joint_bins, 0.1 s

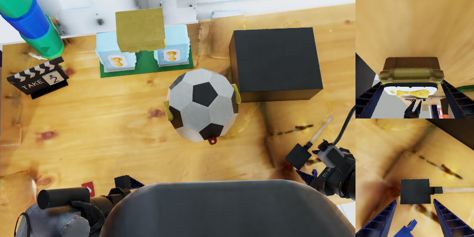R joints 4 -85 47 -101 22 -11 -21, 236 -354 19, 44 44 -79, 70 -71 0, 71. L joints 27 20 -16 -132 39 77 -23, 132 84 34, 9 -49 -87, 99 17 1, 103. Camera 139 2 888, 26 -1 -97, -4 -100 0

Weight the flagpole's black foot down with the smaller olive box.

128 128 128 128 128 128 128 178 128 131 127 128 129 126 126 155
